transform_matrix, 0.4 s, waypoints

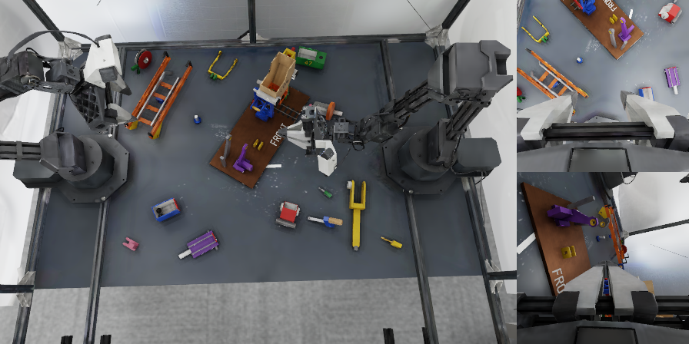R 63 -75 115, 12 97 -22, 33 17 93, 0. L 50 272 298, 12 -48 -87, -97 -25 0, 62. Camera -319 -13 968, 30 1 -95, -2 -100 -1
right matrix: -0.936 0.330 0.125 0.063 0.188 0.165 0.968 -0.075 0.299 0.929 -0.216 0.115; gripper: 0.000
left matrix: 0.218 -0.968 0.121 0.050 -0.839 -0.249 -0.483 0.272 0.498 0.003 -0.867 0.298; gripper: 0.062

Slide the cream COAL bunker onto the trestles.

right matrix: -0.886 0.041 0.462 0.135 0.463 0.034 0.886 -0.123 0.020 0.999 -0.049 0.131
left matrix: 0.218 -0.968 0.121 0.050 -0.840 -0.250 -0.482 0.272 0.497 0.003 -0.868 0.298
